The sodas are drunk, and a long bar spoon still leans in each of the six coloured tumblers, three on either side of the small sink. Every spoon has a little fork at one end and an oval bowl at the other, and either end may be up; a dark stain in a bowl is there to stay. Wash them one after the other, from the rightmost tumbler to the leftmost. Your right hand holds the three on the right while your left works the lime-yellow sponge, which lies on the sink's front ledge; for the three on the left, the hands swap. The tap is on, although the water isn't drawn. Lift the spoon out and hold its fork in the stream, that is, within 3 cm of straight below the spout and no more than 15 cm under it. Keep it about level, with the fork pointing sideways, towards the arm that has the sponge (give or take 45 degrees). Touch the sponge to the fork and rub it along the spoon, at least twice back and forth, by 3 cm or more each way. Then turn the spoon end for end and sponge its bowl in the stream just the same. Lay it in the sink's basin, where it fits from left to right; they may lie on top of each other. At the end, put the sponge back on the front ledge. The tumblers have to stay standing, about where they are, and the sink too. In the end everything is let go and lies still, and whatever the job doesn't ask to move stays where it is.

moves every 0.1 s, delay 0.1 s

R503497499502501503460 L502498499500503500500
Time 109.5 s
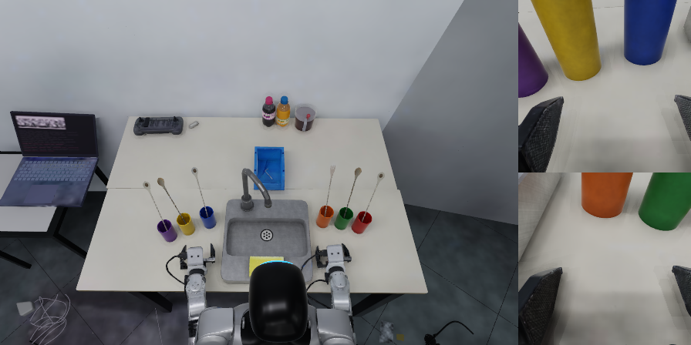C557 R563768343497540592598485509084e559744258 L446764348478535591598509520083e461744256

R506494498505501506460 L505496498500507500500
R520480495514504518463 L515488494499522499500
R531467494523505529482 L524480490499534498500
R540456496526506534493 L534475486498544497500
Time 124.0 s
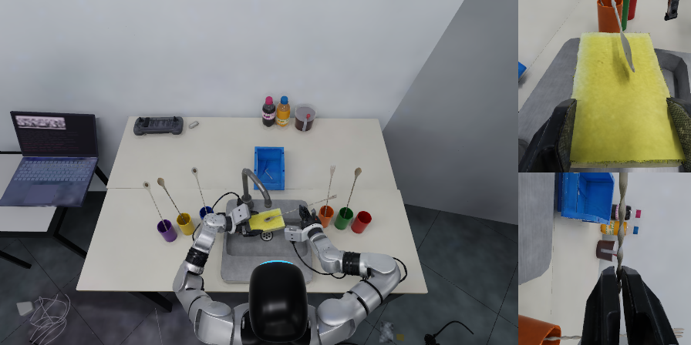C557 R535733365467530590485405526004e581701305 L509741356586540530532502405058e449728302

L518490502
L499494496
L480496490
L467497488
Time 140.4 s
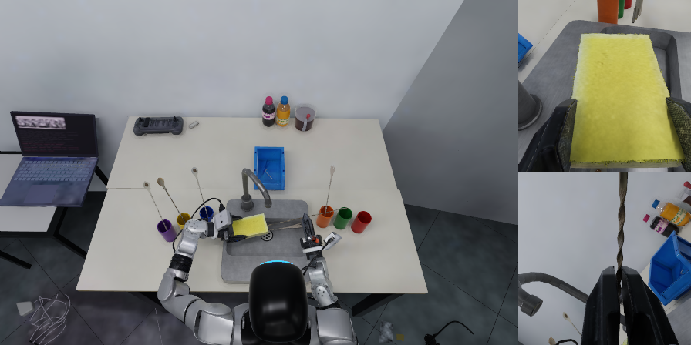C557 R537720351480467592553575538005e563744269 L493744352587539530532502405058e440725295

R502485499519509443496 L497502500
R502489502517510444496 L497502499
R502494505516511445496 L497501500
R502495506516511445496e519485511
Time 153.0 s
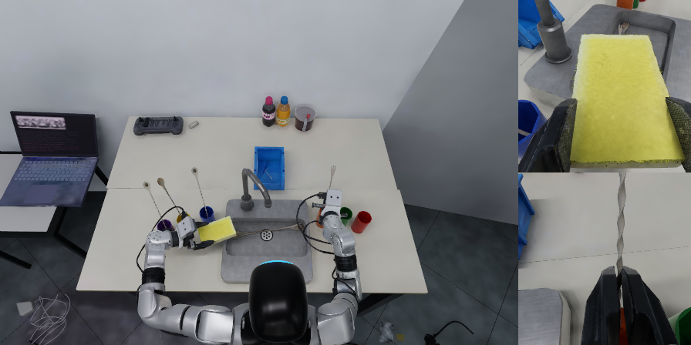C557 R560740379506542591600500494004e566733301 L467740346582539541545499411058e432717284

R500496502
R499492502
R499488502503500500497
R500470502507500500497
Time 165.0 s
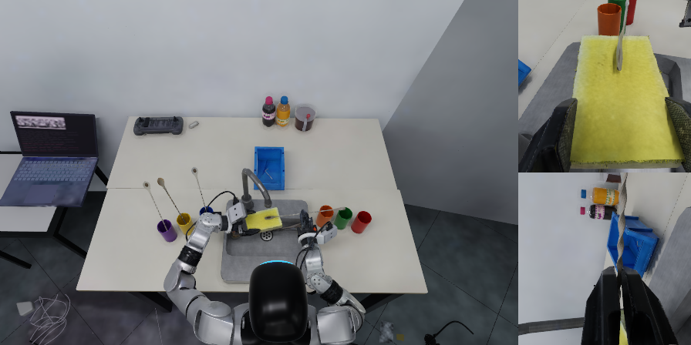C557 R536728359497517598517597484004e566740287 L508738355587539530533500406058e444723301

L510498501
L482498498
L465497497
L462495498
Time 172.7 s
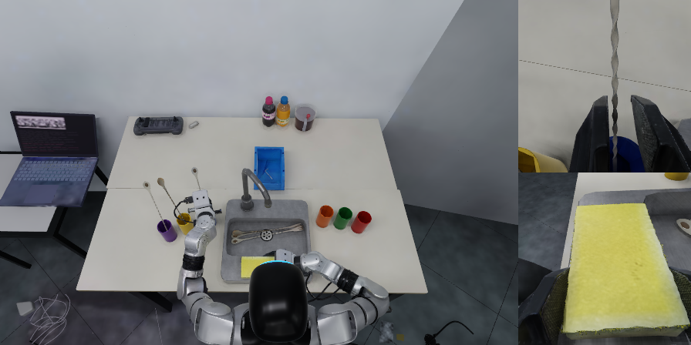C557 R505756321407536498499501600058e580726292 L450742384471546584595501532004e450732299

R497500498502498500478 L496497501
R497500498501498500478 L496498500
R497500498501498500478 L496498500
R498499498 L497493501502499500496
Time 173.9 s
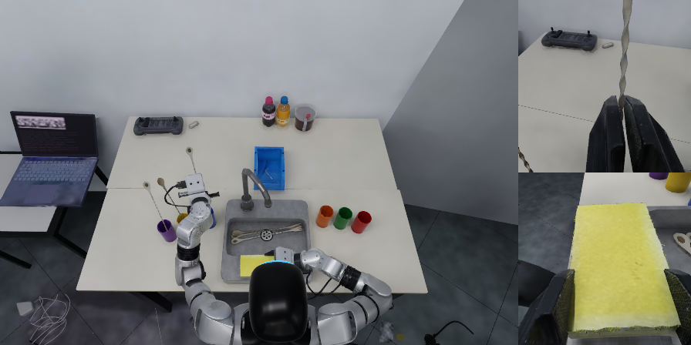C557 R505749322407537497497500600058e581722294 L448709386468531590594500534004e451722308

R516492531500506501490 L505492490508495497496
R518491536500506501490 L513494481519490493496
R519491537500506501490 L518489475528487491496
R519491538500507501490 L520487470535486488496
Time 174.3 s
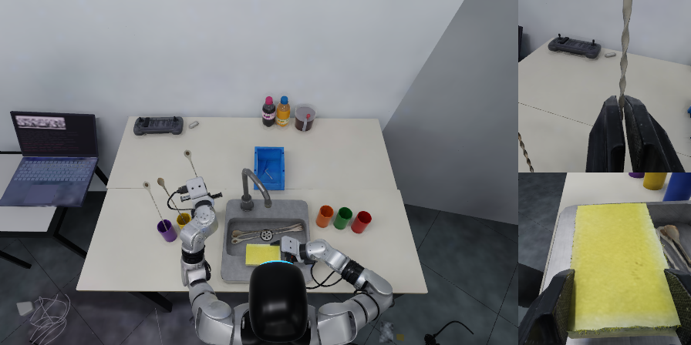C557 R511748332407538502502500600058e581721296 L452709380461519590590487542005e455728305

R519490537500507502490 L520484468538487488496
R519489537501507502490 L524488470536494485496
R519489538501507502490 L525492472534499484496
R517489536501506502490 L526501476530506480496
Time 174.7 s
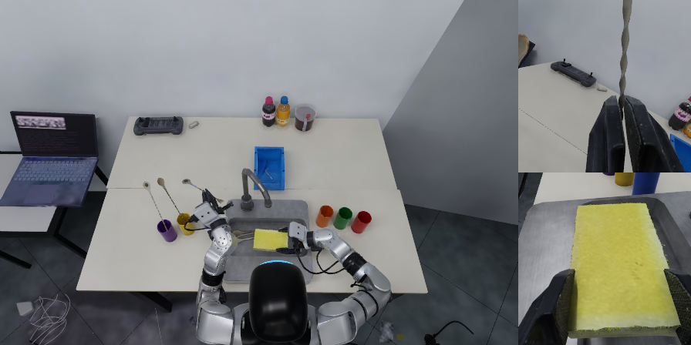C557 R517746343408538508509500600058e579720299 L457706370451492587578453541005e465742292

R516490534501506502490 L527507479527512477496
R508489525501505501490 L527517484520518472496
R499488519501504501490 L528523486516523468496
R490486512e492501508 L529530490510528463496
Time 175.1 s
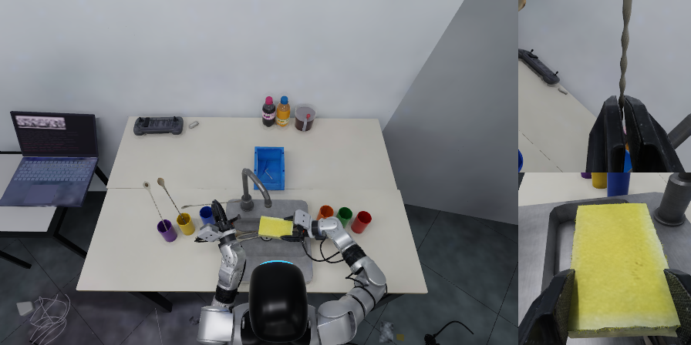C557 R519744351408537511512500599058e577719303 L465711363461484591562423513005e472748279

R485486510 L529535492505531461496
R488487508 L526533495501530463496
R492489507 L524531496498527467496
R497492505 L518520497498518477496
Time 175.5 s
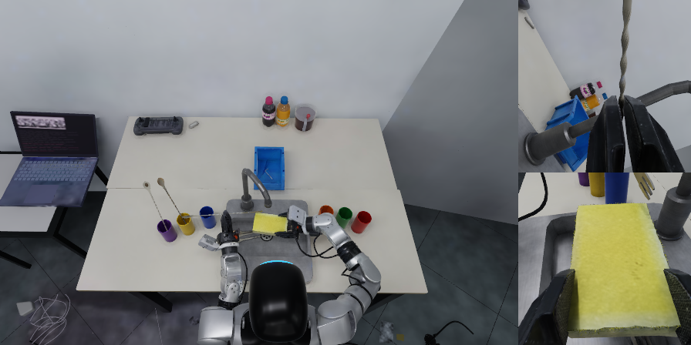C557 R514742353408537511513501599058e574719305 L473724362488492599525403496004e473748270

R499493505 L513512497498511486496
R500493504 L509506498499506493496
R500493504 L507504498499504497496
R500493504 L505503498
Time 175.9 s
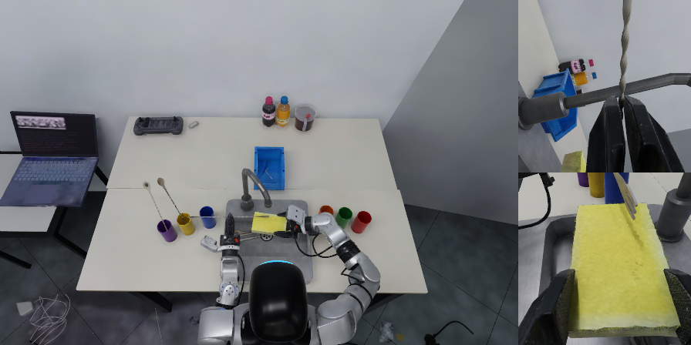C557 R514742353408537511513501599058e574719306 L476726362495494600514401495004e472748268

R501493505 L505503498
R501494504 L505503498
R501497503 L505503498
R501499501 L505501498
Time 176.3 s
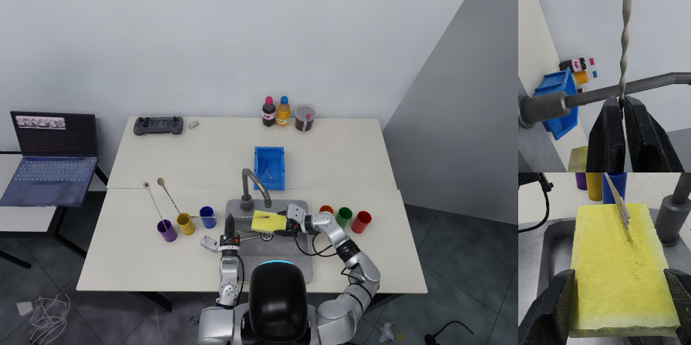C557 R514740353408536513514500599058e574719306 L476727362496495600514401496004e471748267

L504500499
L502500499
hold
hold
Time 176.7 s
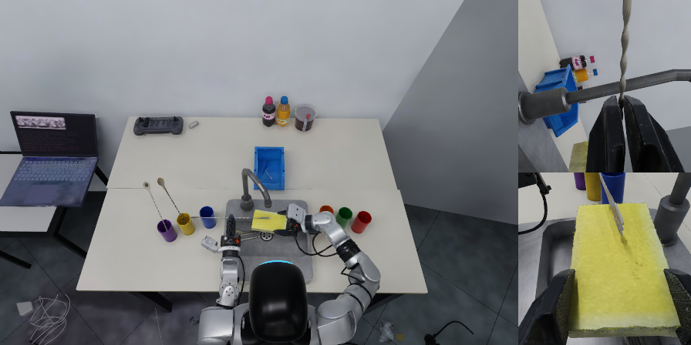C557 R514740354408536513514500599058e574719306 L476727361497495600514401496004e472748267

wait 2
R492495500
R484491499
R478489498
R476490496
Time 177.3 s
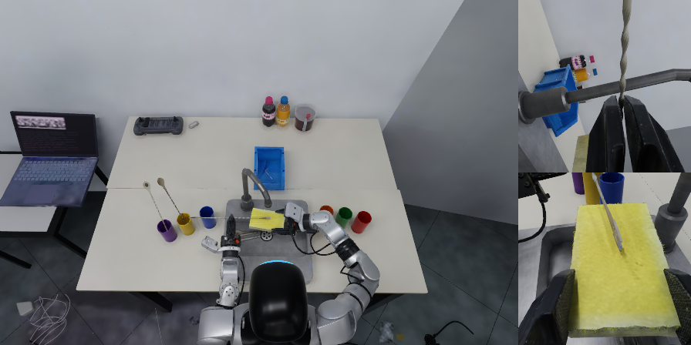C557 R510737354408536514515499599058e573718307 L477727361497495600513401495005e472748267

R497494498
R518497498
R532497500
R536497503
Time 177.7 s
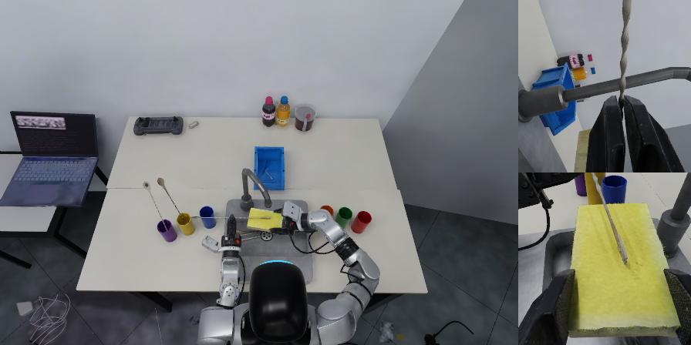C557 R514736354408538513515500599058e574717307 L477727361498494600513401495005e472748267

R509497502
R482497500
R465499498
R460499496
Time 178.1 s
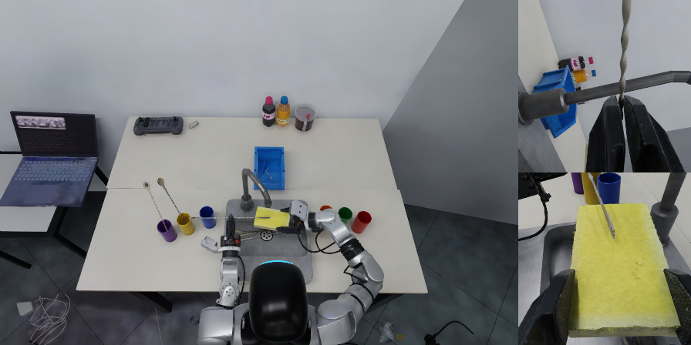C557 R513736354408537514515501599058e575717306 L476727361496494600513401495004e472748267

R487499498 L502501500
R515499499
R532497501
R536496503
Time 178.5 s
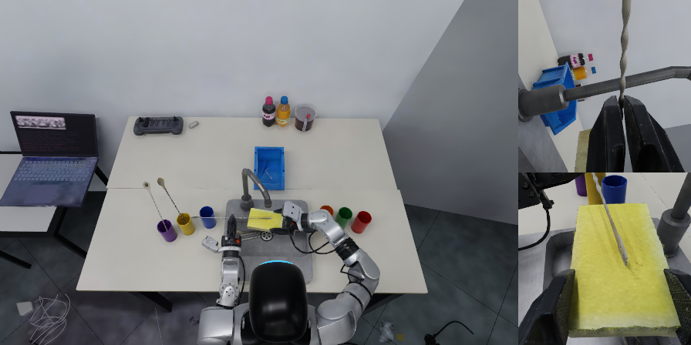C557 R514736354408538513515501599058e574717307 L477727361498495600513401495004e472748267

R509496502
R482497500
R465499498
R460499496e481510511
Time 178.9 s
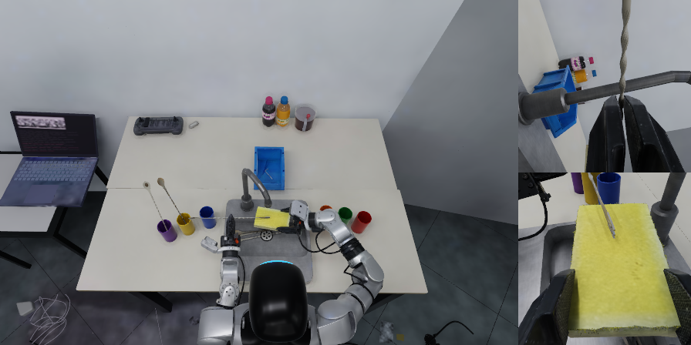C557 R513736354408537514516501599058e575717306 L476727361496495600513401495004e472748267

R487498498e492506503
R515497501
R535497504
R537497504
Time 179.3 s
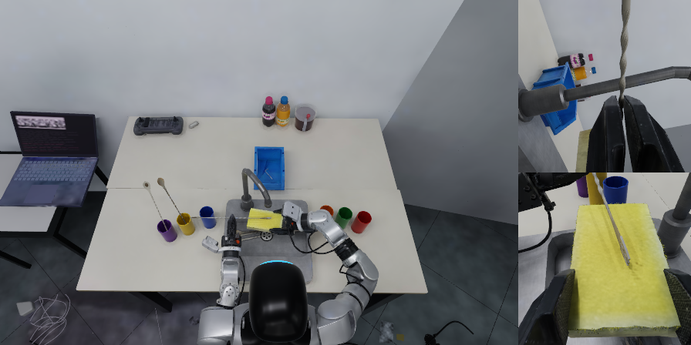C557 R514736353408537513515502599058e574718306 L477727361498495600513401495004e472748267

R529501502 L499498499501500501496
R521506499 L499496497502501502496
R523514494502500501490 L501490492505504507496
R529521492502500502490 L503483487508506511496
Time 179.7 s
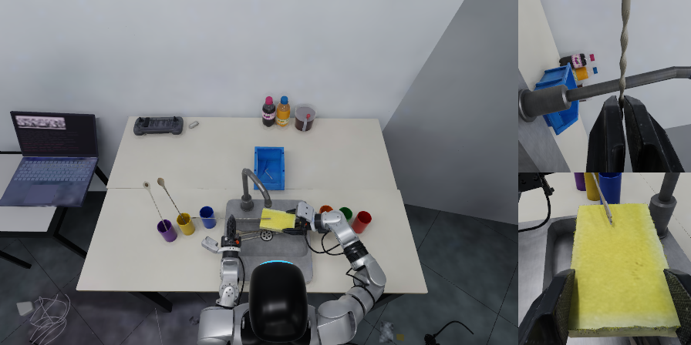C557 R523738353407535513515501599058e577718303 L477727360499495600517402495004e469748266

R522516495 L504478486511506525496
R512508498 L505475487512505537496
R505503499 L504478490512502550496
R503504499 L504481492513500556496
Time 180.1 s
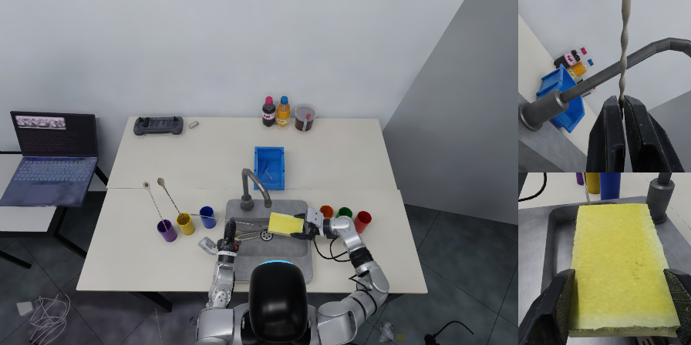C557 R528741351407533514514499599058e579720299 L479721356510486598554418483004e460745264

R503504499 L502488497511497558496
R503504499 L501492501510495557496
R502504499 L500495505510494556496
R502503500 L499496506510494556496
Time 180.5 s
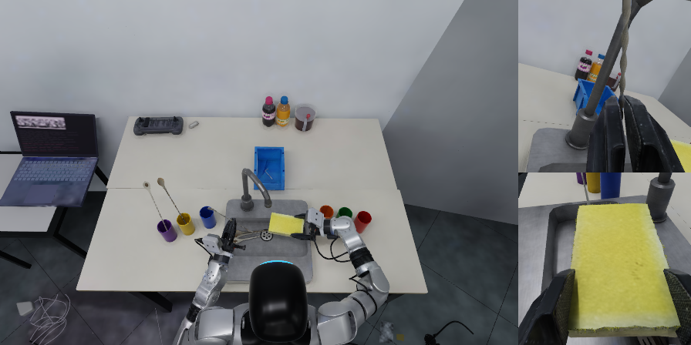C557 R528742351407533514514499599058e579720299 L481720355518486597595476479004e448740267

R501502499 L499498506511495556496
L499498506512496557496
L499498507513498556496
L499498507513499556496
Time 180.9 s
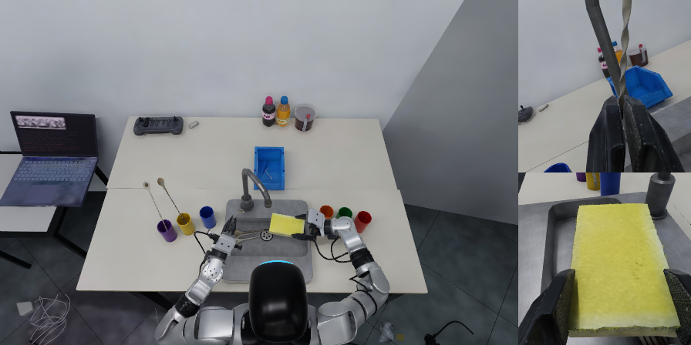C557 R529742351407534514515500599058e579720299 L483721357525488596587546483004e439731273

L498503511509499554496
L496507516507497553496
R494499501 L494513520503497551496
R489499502 L492518522501496551496
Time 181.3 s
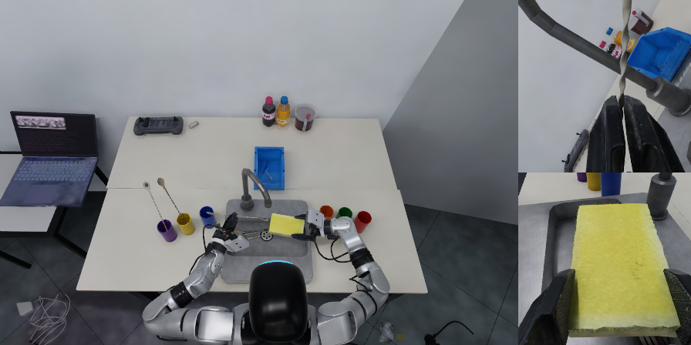C557 R528742351407534513514500599058e579720300 L484725362532498595540591488004e434722283

R472496506 L490519523498496544496
R457494507 L489520522496496537496
R462495505 L489514517496495523496e506497516
R475499503 L490507512497495512496e505502509
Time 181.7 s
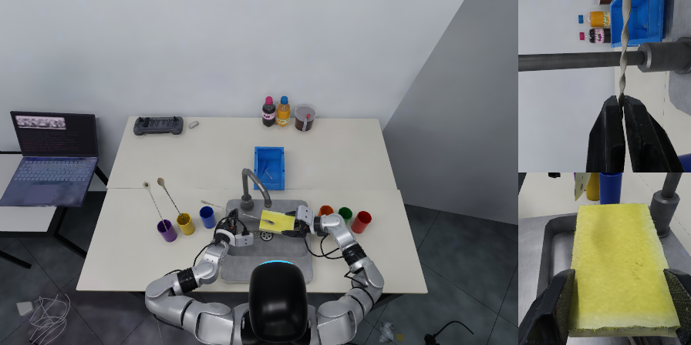C557 R517740353407533514514499599058e576721303 L483735368528517594496599484004e435717292

R487501501 L493497508500496504496
R492500500 L493492507502497502496
R496500499 L495489507504498501496
R496499499 L496488506504498500496
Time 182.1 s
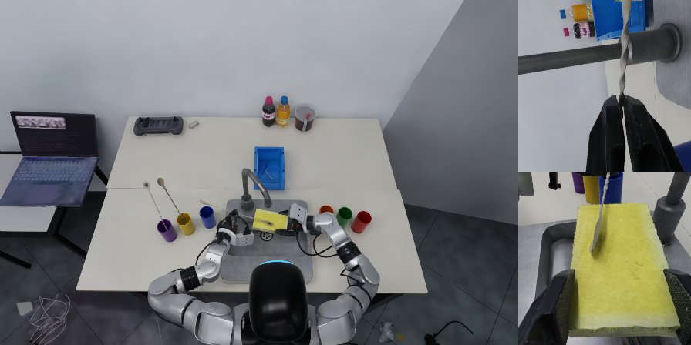C557 R515740354407534514515500599058e574721305 L482737368526521594493598480004e435717293

R496499499 L496487506504499500496
R496499499 L496487506504499500496
R498499500 L497489505503499500496
L497494503
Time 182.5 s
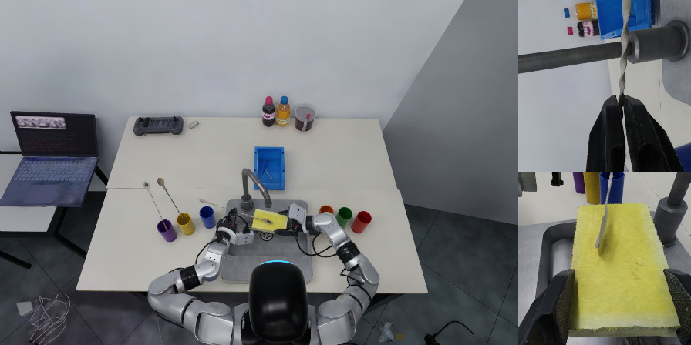C557 R514740354407534514514500599058e574721305 L481735369525518595493598483004e435717293

L498497502
L498498501
hold
hold
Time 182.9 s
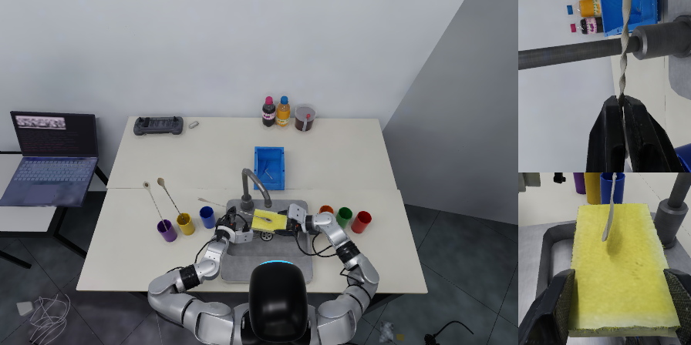C557 R514740354407534514514500599058e573721305 L481734370524518595493598484004e435717293

hold
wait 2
R493496500
R487492499
R483490498
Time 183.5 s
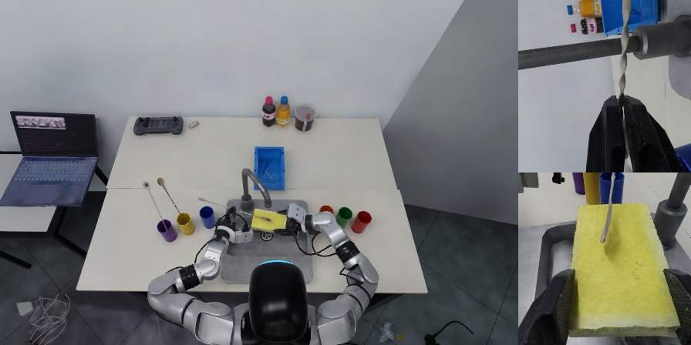C557 R512739354407535514514499599058e573721306 L481734370525518595493598483004e435717293

R483489498
R501493495
R520496491
R532496489
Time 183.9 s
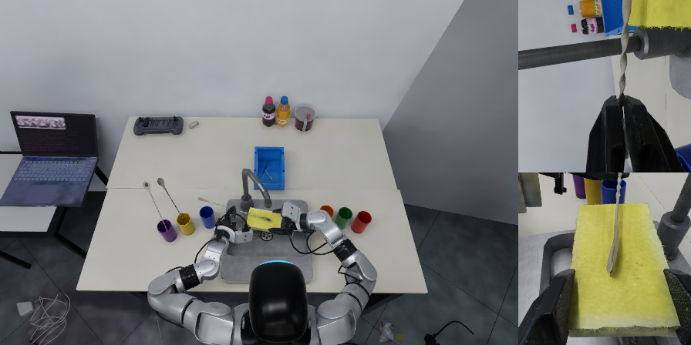C557 R512738353408536514515500599058e574719306 L481734370525518595493598484004e435717293

R534494490
R507494496
R482494504
R467496508
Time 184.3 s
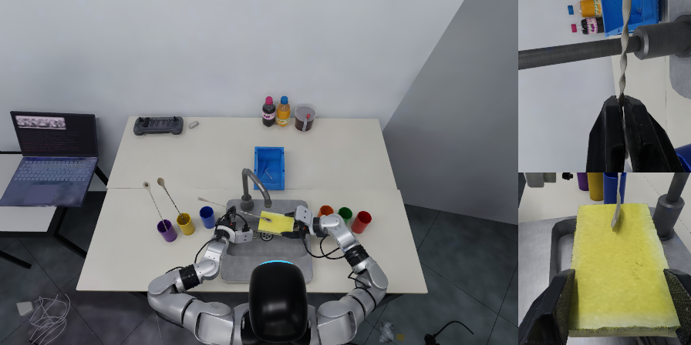C557 R516737351407535513514500599058e577719303 L480734370524517596493598484004e435717293

R466498510
R492499503 L502502499
R518499497 L502502499
R534498492
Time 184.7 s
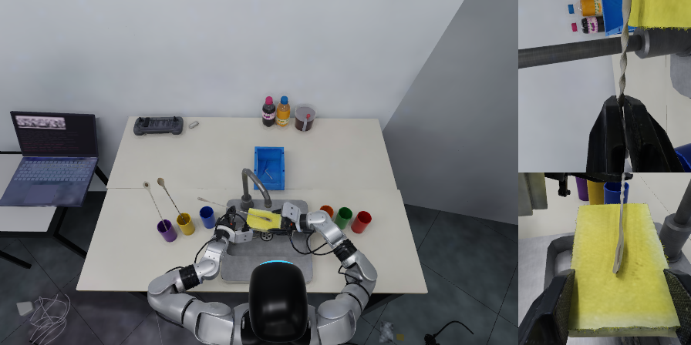C557 R512738353408536514515500599058e574720306 L481734370525518595493598483004e435717293

R534494490
R507493497501499503490
R482493504
R467495508
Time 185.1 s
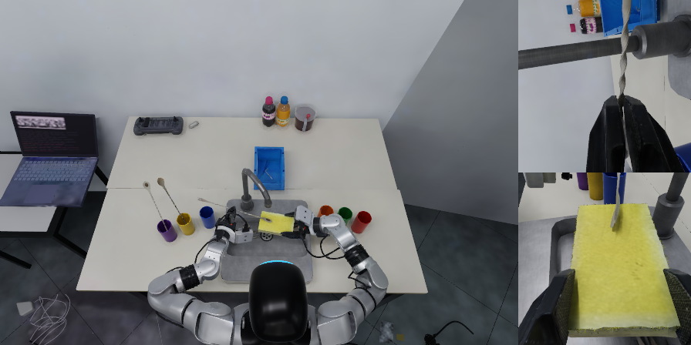C557 R517737351407535513514501599058e577719303 L480734370524517596493598484004e435717293

R466498510
R491498503
R518499497
R534497492e518501482
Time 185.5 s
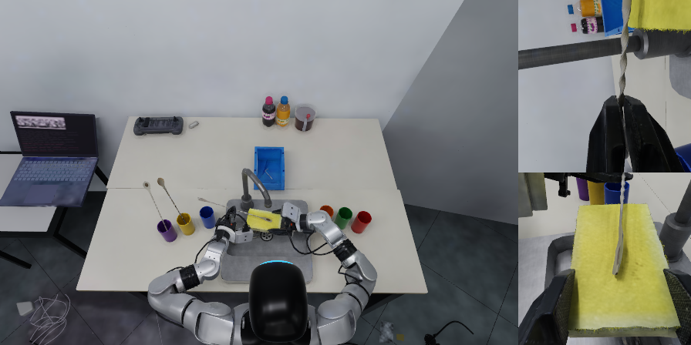C557 R512738353408536514515500599058e574720305 L481734370525518595493598483004e435717293

R534494490e518501481 L498499501
R525498494 L498499501
R518502498503501501490 L498499501
R527503498502503501490 L501502501499499500496
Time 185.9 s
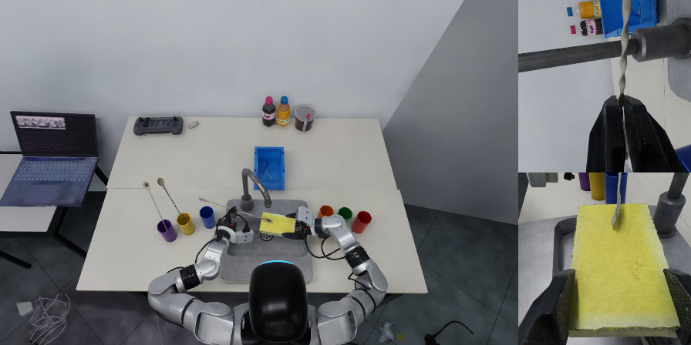C557 R521738350407534513514501599058e579720299 L481734370525518595493598483004e436717294

R543502497501506500490 L504504501497500501496
R556498496500507500490 L514513500491500502496
R559492494500507502490 L522519500487501503496
R558491495501507502490 L528528497482500504496
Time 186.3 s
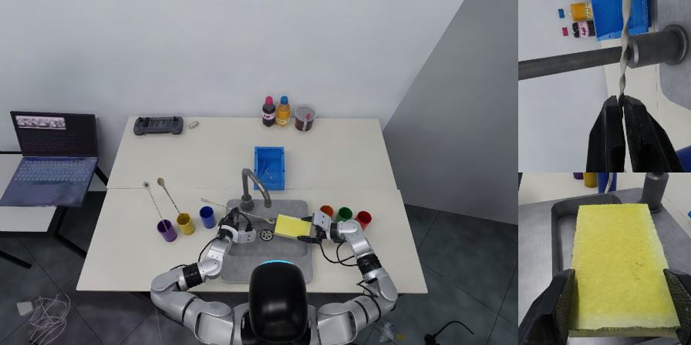C557 R539740348409536519522502598058e584718293 L486738369526527593492596474004e439718298

R555491495501507502490 L528534496479499505496
R538492498502505502490 L529538492478497506496
R525494499501504502490 L527540491478495506496
R512496499 L526541487477493505496
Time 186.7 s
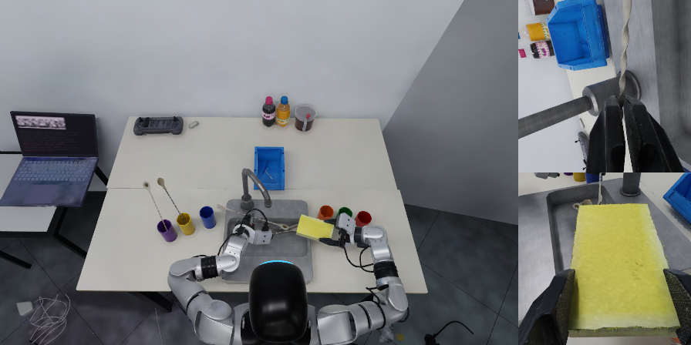C557 R552738346409534525527501596058e587716288 L498751366523551583487586450004e450721307

R508498499 L524542486477491505496
R505498499 L519538486479490504496
R505499499 L515533488482490504496
R504499499 L507521492489493503496
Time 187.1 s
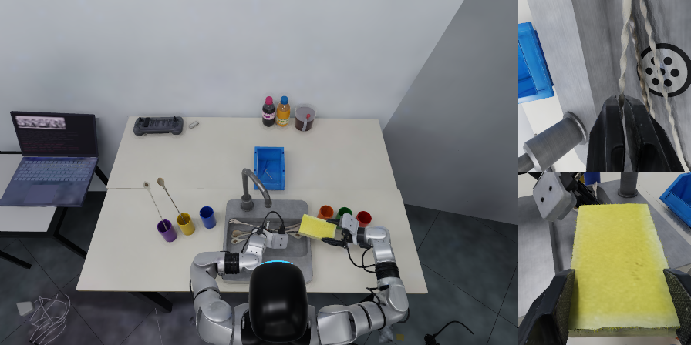C557 R553738346409534526528501596058e587716288 L507765360512572568490569429004e463724313

R504499499 L504512496494496502496
R503499500 L501504499498499501514
R502499500 L502501500499500501514
L503499500500501500510
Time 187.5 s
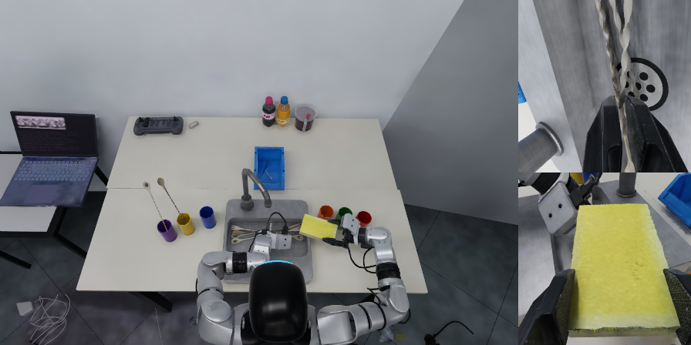C557 R554737346410534526528502596058e587715288 L507768359509576565492565425015e467724313

L502499500
L503499500
L503499500
L502499500
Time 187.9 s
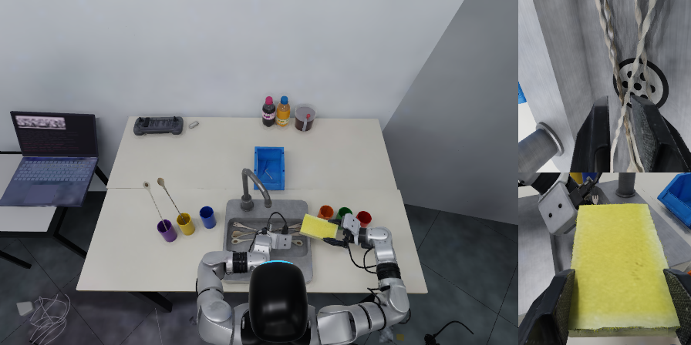C557 R554737346410533526529502596058e587715288 L507768359509576565492565425017e467724313

L502500500
hold
hold
hold
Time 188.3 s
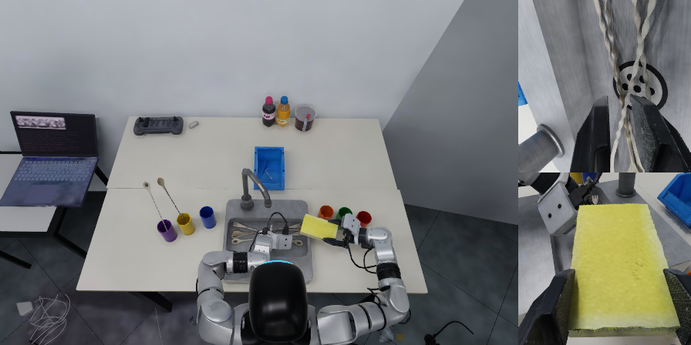C557 R554737346410534526529502596058e587715288 L508768359509576565492565425017e467724314

L500495500502500500500
L500490500503500500500
L496481500508501498500
L490474500513500497500
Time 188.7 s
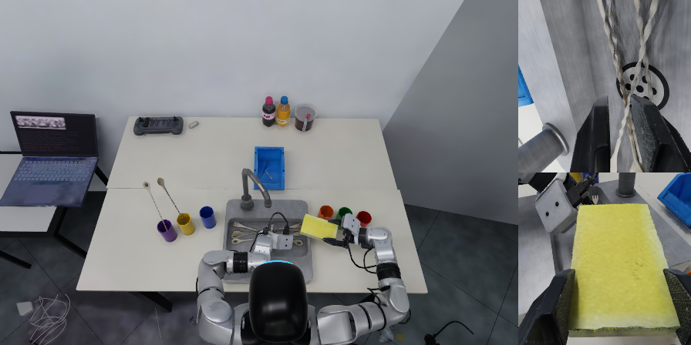C557 R554737346410534526529502596058e587715288 L508765359510573567491568427017e464724312

L474476498520501491500
L460483494524503487500
L449482494528504480515
L454472496531506475515e439510413
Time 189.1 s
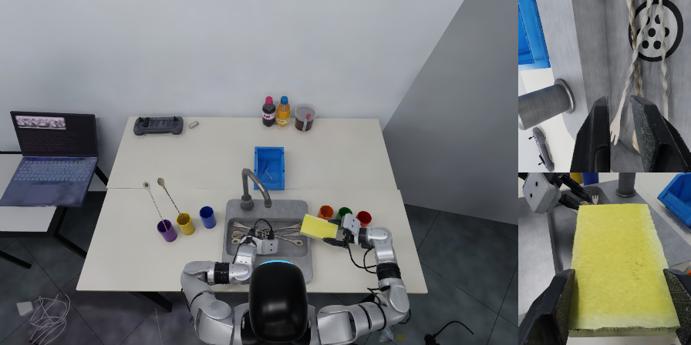C557 R554737346410534526529502596058e587715288 L492762357517554582501583445023e450727300

L455467500529503471508
L456463504526500469500
L453465506519493468500
L449470505513488467500
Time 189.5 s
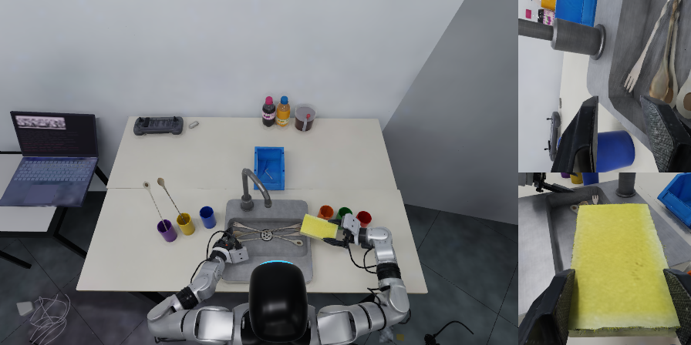C557 R554737346410534526529502596058e587715288 L475753357527523593532590469031e435726276

L448473506506480467500
L447476507501475466500
L449477508496468464500
L450480508492462462500
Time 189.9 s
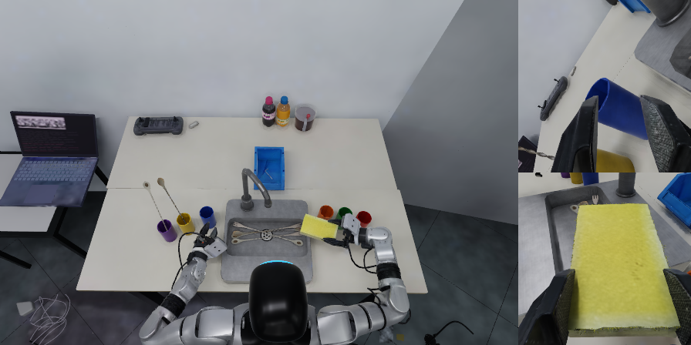C557 R554737346410534526529502596058e587715288 L456744361505511599571569488031e435726271

L453483508490455458500
L455486507489451456500
L460492504491451456500
L463498500491452459500
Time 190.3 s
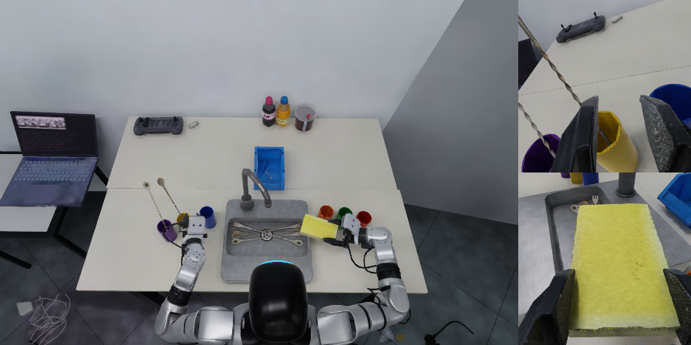C557 R554737346410534526529502596058e587715288 L438735367459527587591521536031e443734281

L473505497492465473500
L482508495493479485500
L490507494496490495500
L498503498498497498500
